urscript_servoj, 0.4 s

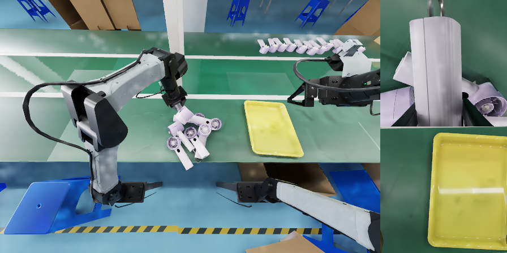R joints -13 77 98 -84 -5 -12, 274 -357 298, 46 -1 -89, 0 -100 1, 98. L joints -30 129 121 -77 8 -60, 386 64 102, 0 -16 -99, 51 -85 14, 33. Camera 52 12 550, 44 -1 -90, 0 -100 2
servoj([-0.2275, 1.3447, 1.7061, -1.4624, -0.0925, -0.2092]) # right
rq_move(0) # right
servoj([-0.5155, 2.2584, 2.1098, -1.3461, 0.1375, -1.0541]) # left
rq_move(169) # left

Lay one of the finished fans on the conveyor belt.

servoj([-0.3703, 2.0045, 1.7929, -1.0846, 0.1169, -1.0605]) # left
rq_move(255) # left
